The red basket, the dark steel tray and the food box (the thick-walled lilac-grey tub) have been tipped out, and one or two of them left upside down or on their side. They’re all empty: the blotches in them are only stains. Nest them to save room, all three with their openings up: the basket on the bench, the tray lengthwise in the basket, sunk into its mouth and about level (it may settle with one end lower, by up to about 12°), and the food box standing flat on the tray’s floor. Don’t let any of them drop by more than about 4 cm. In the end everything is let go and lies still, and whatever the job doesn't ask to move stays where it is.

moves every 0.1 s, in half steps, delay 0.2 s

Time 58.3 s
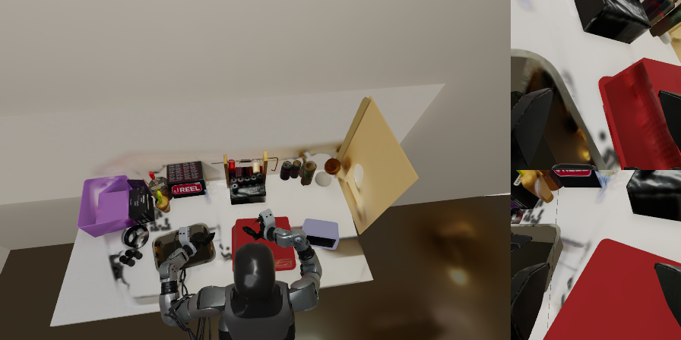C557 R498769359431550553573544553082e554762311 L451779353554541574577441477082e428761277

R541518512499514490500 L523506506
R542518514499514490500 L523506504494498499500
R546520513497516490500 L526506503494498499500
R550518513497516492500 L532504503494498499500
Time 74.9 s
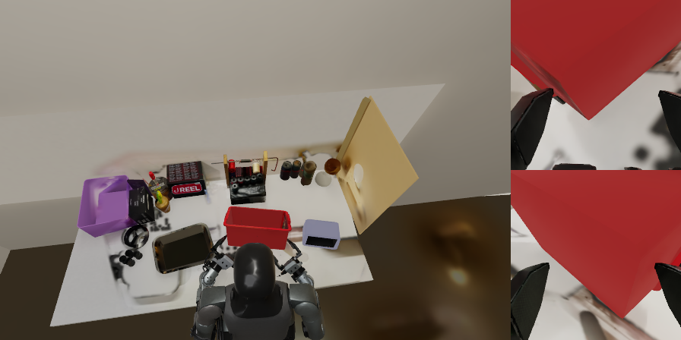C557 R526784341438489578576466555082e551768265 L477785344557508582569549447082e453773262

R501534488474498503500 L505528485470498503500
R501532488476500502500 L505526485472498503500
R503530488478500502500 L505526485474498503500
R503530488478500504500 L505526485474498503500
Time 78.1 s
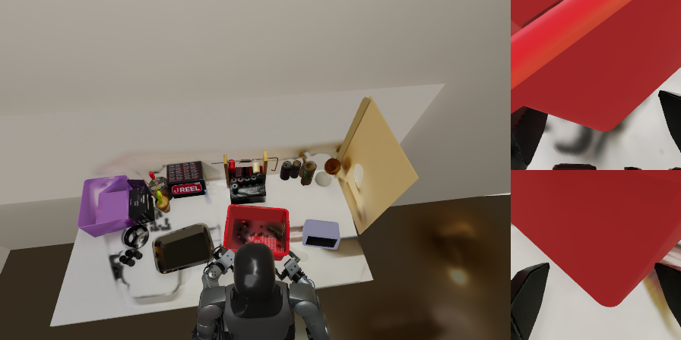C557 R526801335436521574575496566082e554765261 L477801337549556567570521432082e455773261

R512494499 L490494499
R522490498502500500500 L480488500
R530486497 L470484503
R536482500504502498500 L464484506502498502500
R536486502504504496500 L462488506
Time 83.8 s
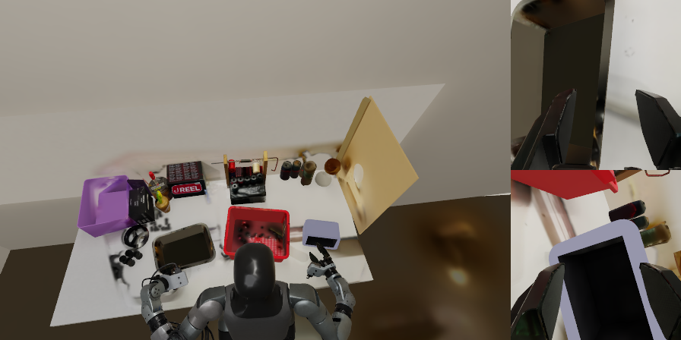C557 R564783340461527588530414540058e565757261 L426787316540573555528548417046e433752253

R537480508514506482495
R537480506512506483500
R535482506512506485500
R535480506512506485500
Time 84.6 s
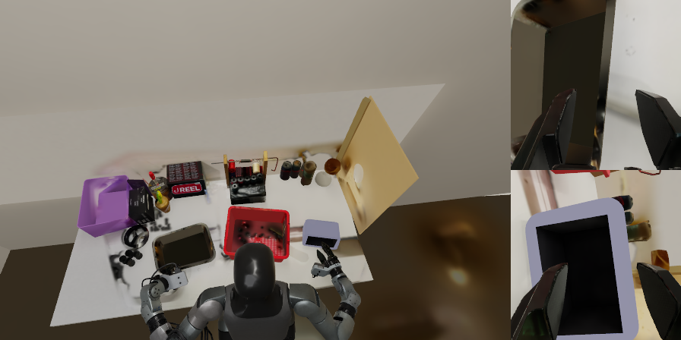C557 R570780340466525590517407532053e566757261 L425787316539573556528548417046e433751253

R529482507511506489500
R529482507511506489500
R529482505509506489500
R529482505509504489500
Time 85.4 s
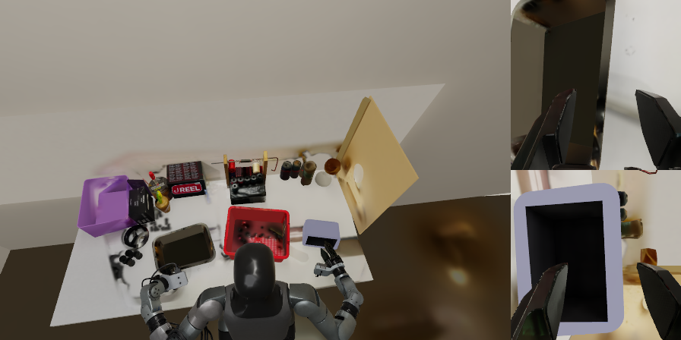C557 R573778341468523592507404527053e567756262 L425787316539573555528548417046e432751253

R526484503507506493500
R523484504508506495500
R521484504506506495500
R519484504506504497500
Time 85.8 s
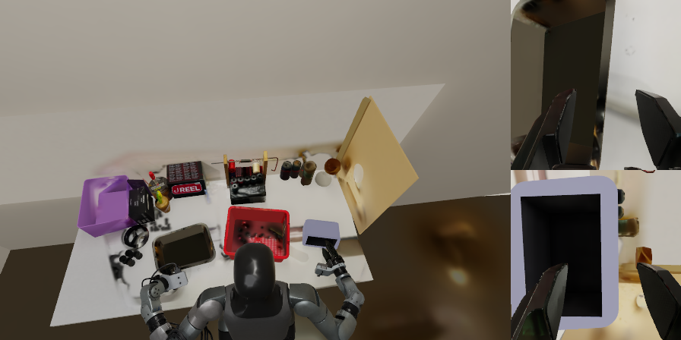C557 R574778341469522593505403524053e567756262 L425787316539573555528548417046e432751253

R519486504506504497500
R519484504506504497500
R514490503504504498500
R508492501
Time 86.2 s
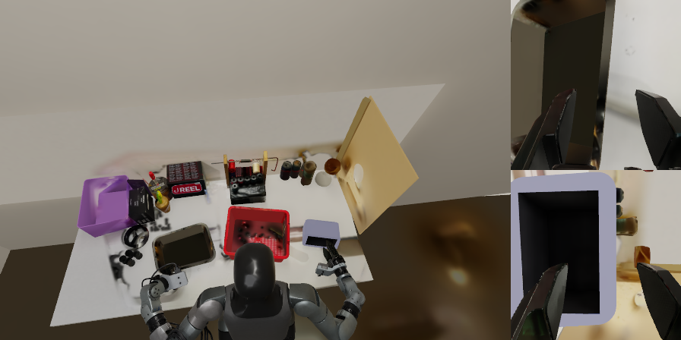C557 R575777341470521593504403523053e567756262 L425787316539573555528548417046e432751253

R504496502
hold
hold
hold
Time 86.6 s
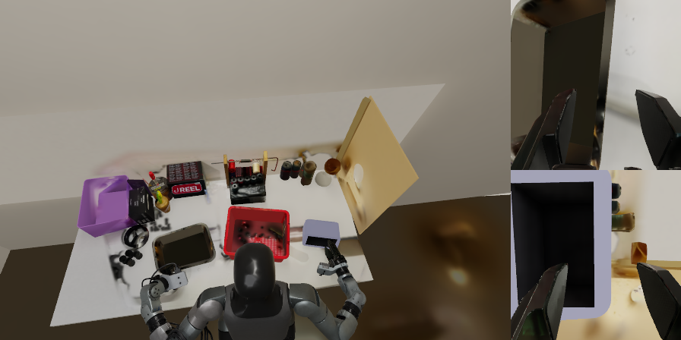C557 R576776341471521593504403523053e567756263 L425787316539573555528548417046e432751253

L503510506
L507520511
L508528515
L507532513
L505534514
L503524508
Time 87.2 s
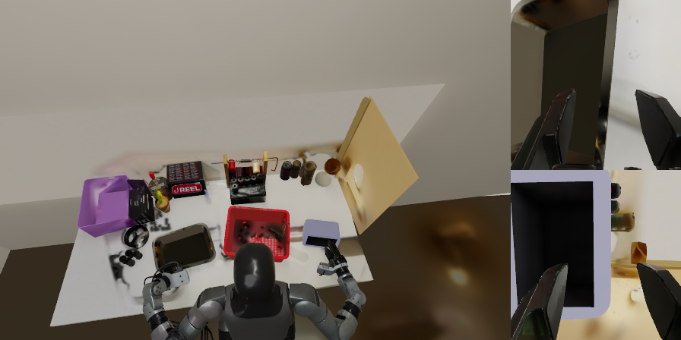C557 R576776341471521594504403523053e567756263 L427790319540573556528548417046e432753254

L503524508
L505526512
L506532516
L505530512
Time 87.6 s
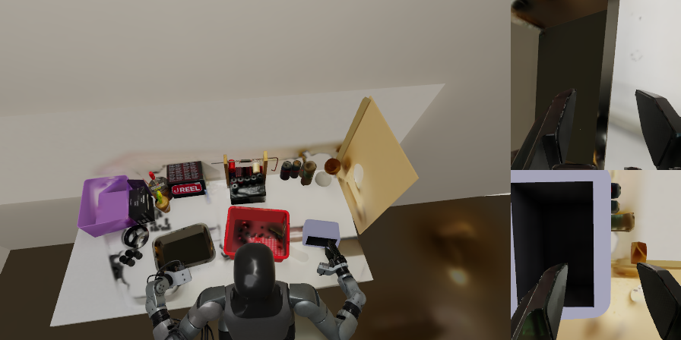C557 R576776341471521594504403522053e567756263 L427793321540573556528548417046e432755256

L505526510
L505524510
L503516506
L502510502
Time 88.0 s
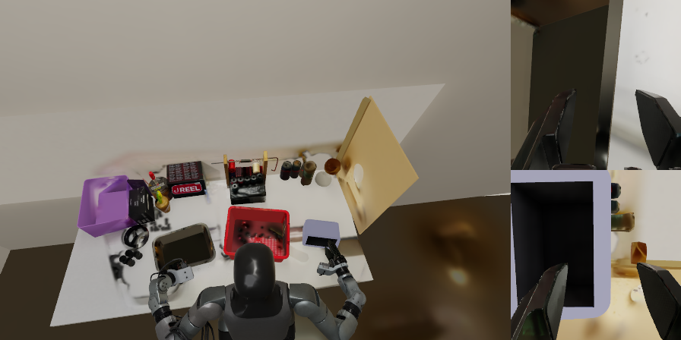C557 R576776341471521594504403522053e567756263 L428798323540573556529548417046e433757258

L502504500
hold
hold
L500502502500500500460
L500500502500500500460
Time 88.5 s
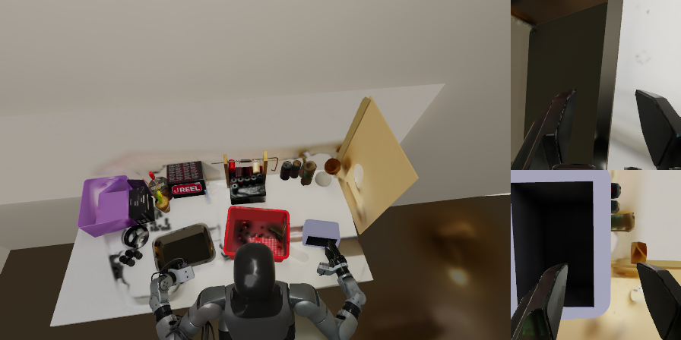C557 R576776341471521594504403522053e567756263 L429799324539573555529547417046e433758259

L500500500500500500470
L500502498498500500490
L500504496498498500491
L500502498498498500491
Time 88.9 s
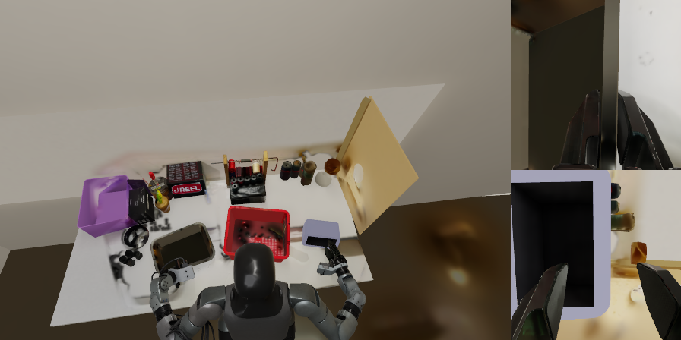C557 R576776341471521594504403522053e567756263 L429799324539573556528549417009e433758259

L500502498498498500491
hold
hold
L500478500508500503491
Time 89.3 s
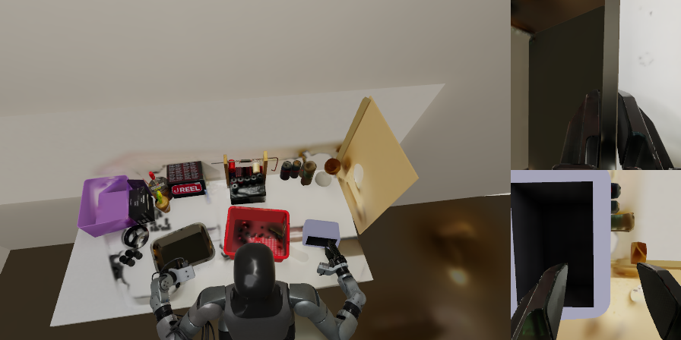C557 R576776341471520594504403522053e567756263 L429799324539573556529548417009e433758259

L498454500519500506491
L498424504527502509491
L500398518537502510491
L504418522531504507492
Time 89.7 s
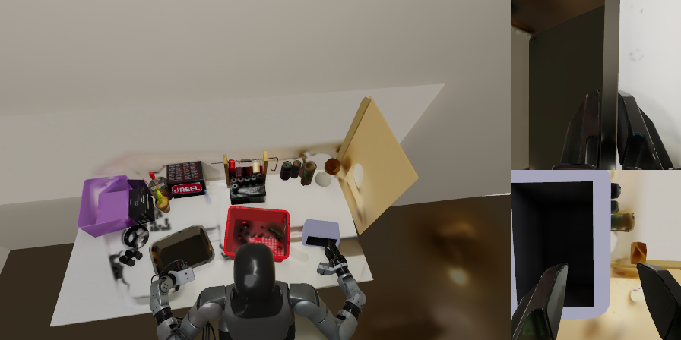C557 R576776341471520594504403522053e567756263 L428797322537574557529549418009e434757256

L504448522523502504492
L502472518514502501492
L501480514510502501492
L501480514510502501492
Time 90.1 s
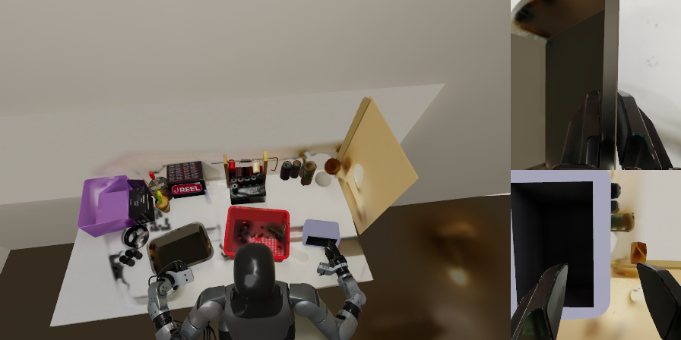C557 R576776341471520594504403522053e567756263 L428788322535569564526558423009e435755253

L501480514510502501492
L503484512510502499492
L503490508506502499492
L500496504
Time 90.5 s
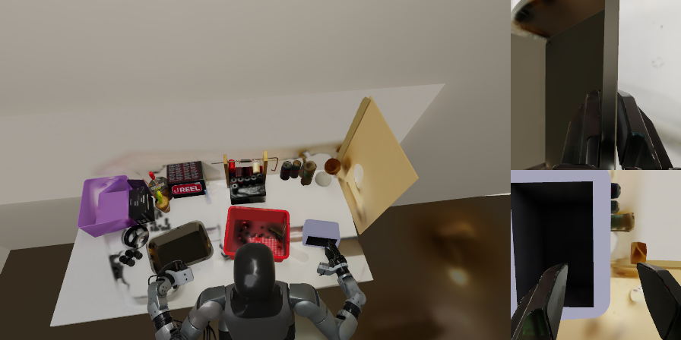C557 R576776341471520594504403522053e567756263 L428787323535567565526560424009e435755253

hold
hold
hold
hold
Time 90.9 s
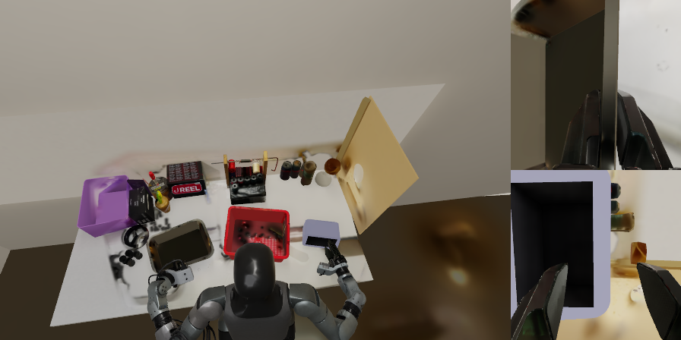C557 R576776341471520594504403522053e567756263 L429786324535566566526561425009e434755254

hold
L519474532506508495492
L539450562511516489492
L560436578512522485492
L570442573508524483492
L555466549503518488492
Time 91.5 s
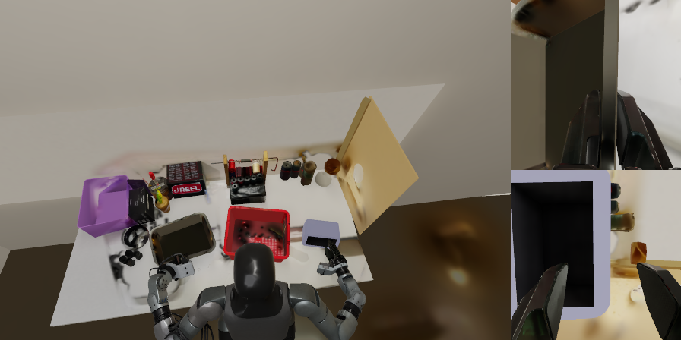C557 R576776341471520594504403522053e567756263 L433778334543560568522566428009e431755259

L543482528501512492492
L531498513498508496492
L532492515500510498492
L532490519502510498492
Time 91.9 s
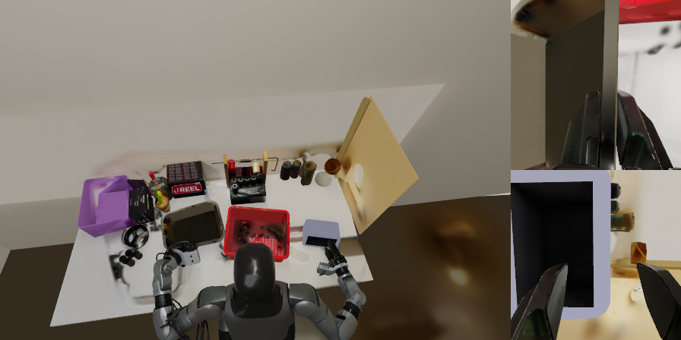C557 R576776341471520594504403522053e567756263 L440773340551556565520566427009e427755266

L530492517502508498492
L530492517502508498492
L521494512500508500492
L525496509500508500492
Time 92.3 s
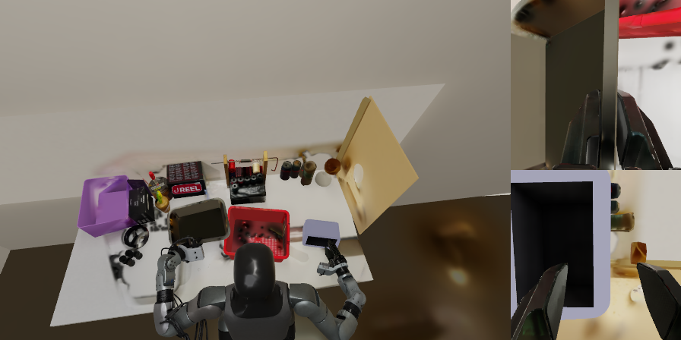C557 R576776341471520594504403522053e567756263 L446771344556555563517566427009e426755269

L529498509500508500492
L535496510500510502492
L535494512500510502492
L533496511500510502492
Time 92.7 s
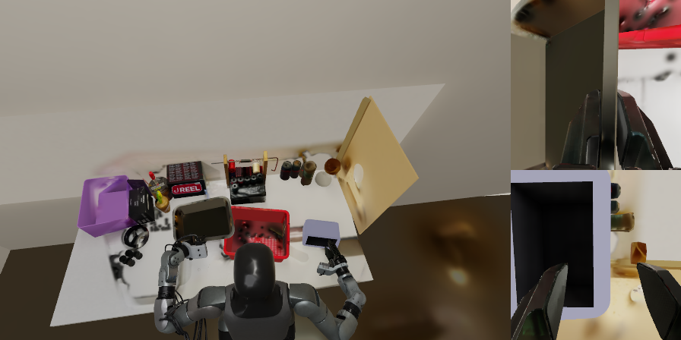C557 R576776341471520594504403522053e567756263 L450770346559554560513567427009e425755272

L533498511500510502492
L533498511500510502492
L525500507500506502492
L525500505500506504492
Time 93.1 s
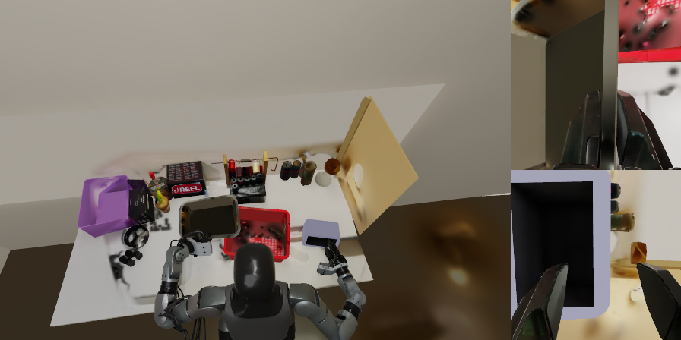C557 R576776341471520594504403522053e567756263 L456769348562554556509567426009e424755276

L529500505500508504492
L533498507501510506492
L533500507501508506492
L533500507501508506492
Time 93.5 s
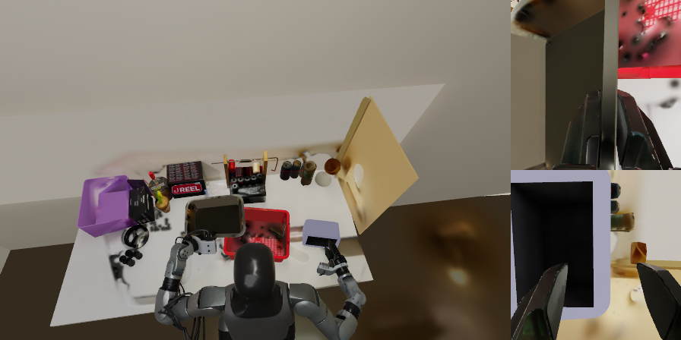C557 R576776341471520594504403522053e567756263 L460769348564555554506566425009e424755279

L533500507501508506492
L533500507501510506492
L525500505500508504492
L524500503500506504492
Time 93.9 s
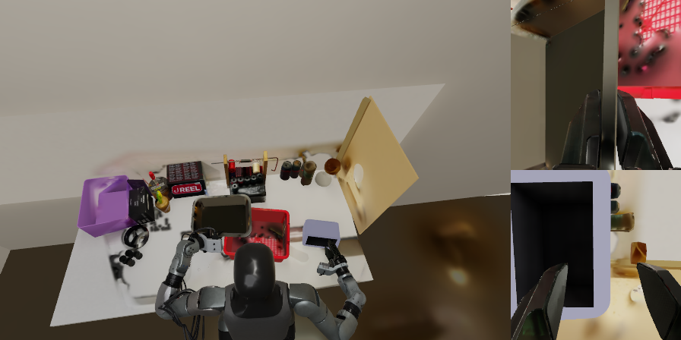C557 R576776341471520594504403522053e567756263 L467768349567556549501566425009e424755283

L526502503499506506492
L532500503501508508492
L532500503501508508492e509508527
L532502503501506506492e509510527
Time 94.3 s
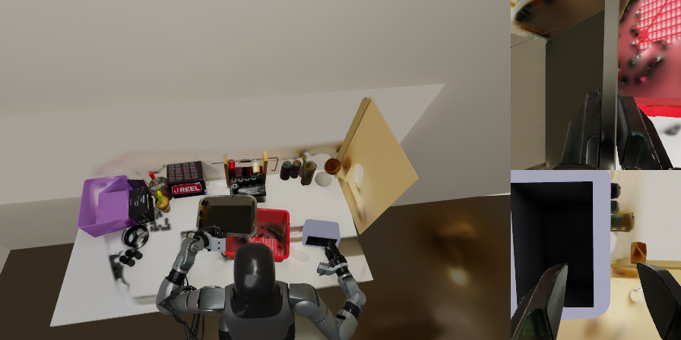C557 R576776341471520594504403522053e567756263 L471768349568557546497565424009e424755286

L532500503501506506492
L532502503499508508492
L524500502501506506492
L524502500501504506492
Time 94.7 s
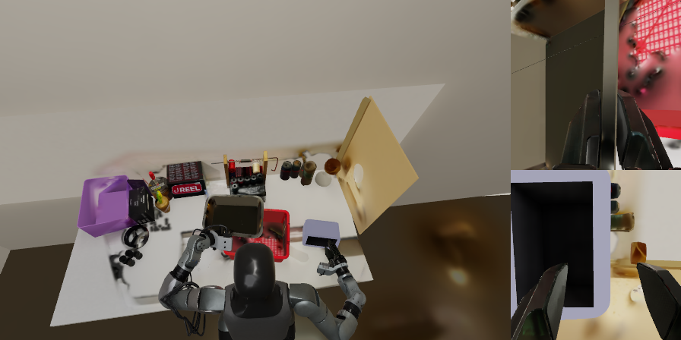C557 R576776341471520594504403522053e567756263 L478767350569559542492564424009e425755291

L528502499501504506492
L534498500501506506492
L534500498501506506492
L532502499501504506492
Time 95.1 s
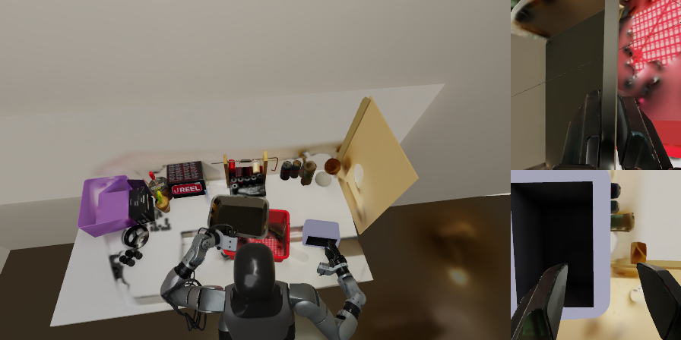C557 R576776341471520594504403522053e567756263 L483767349569561539488563423009e426755295

L532500499501504506492
L530498501501504506492
L524500502503504506492
L522500500503502506492
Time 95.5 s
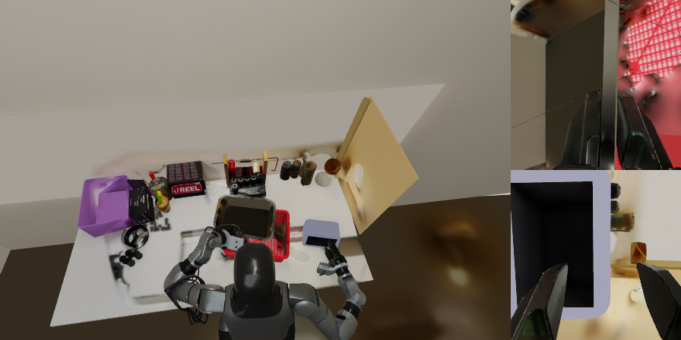C557 R576776341471520594504403522053e567756263 L488768348569563535484561422009e428756300

L520500500503502506492
L522496500505502506492
L518496500505502506492
L518496500504500504492
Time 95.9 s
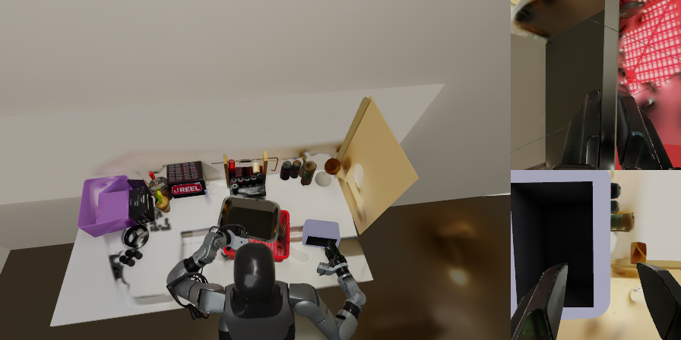C557 R576776341471520594504403522053e567756263 L492768347568565533482559421009e430756303

L516496500
L514496501504500504492
L513492505506502503492
L513492505506502503492
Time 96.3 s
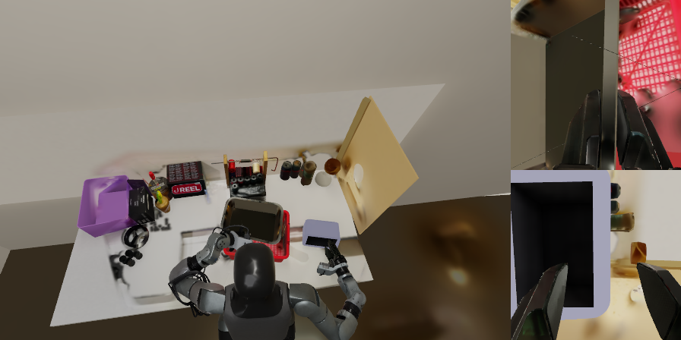C557 R576776341471520594504403522053e567756263 L494769346567567532481558420009e432756305

L513494505506500503492
L513494505506500503492
L514492503506500503492
L512492503506500503492
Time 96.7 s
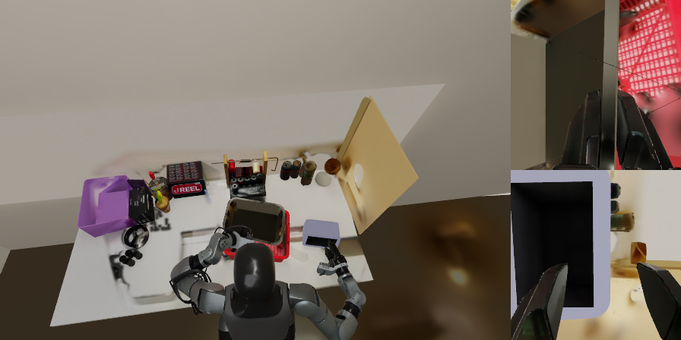C557 R576776341471520594504403522053e567756263 L496769345567568531479557420009e433756307

L512492503506500501492
L513492505506502501492
L513490505508502501492
L513490507508502503492
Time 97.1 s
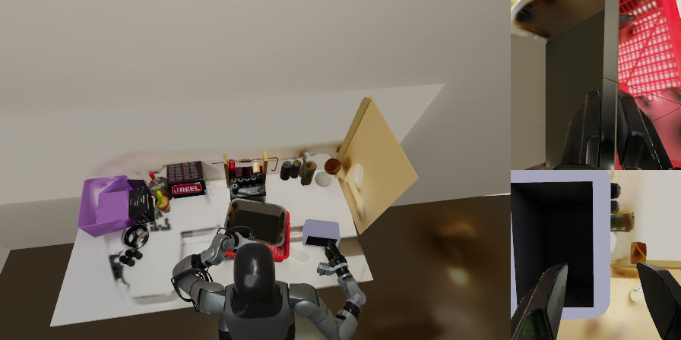C557 R576776341471520594504403522053e567756263 L498769344566569530479556420009e434756309

L511492507506500503492e517508512
L509490507508500501492e515508509
L503490510508498501492
L499490510508498501492
